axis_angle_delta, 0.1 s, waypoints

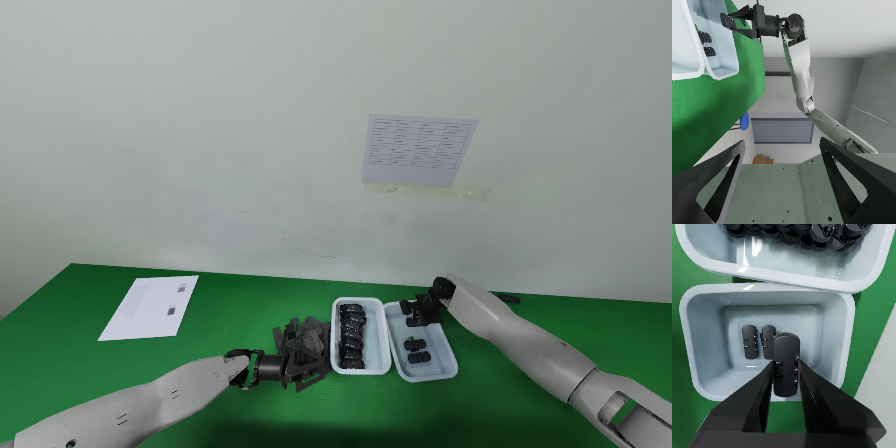R 563 -256 141, 0 20 -98, 100 9 1, 30. L 351 89 311, 0 -100 0, 1 0 100, 90. Base. Camera 155 60 949, 76 -1 -65, 0 -100 2

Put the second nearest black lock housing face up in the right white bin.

right position: 0.9 -0.5 -0.8; rotation: -0.99 0.07 0.14 1.5; gripper: 2.3
left position: 0.2 0.1 0.1; rotation: 0.06 -0.92 -0.39 0.3; gripper: 9.0
base: 0.0 0.0 0.0
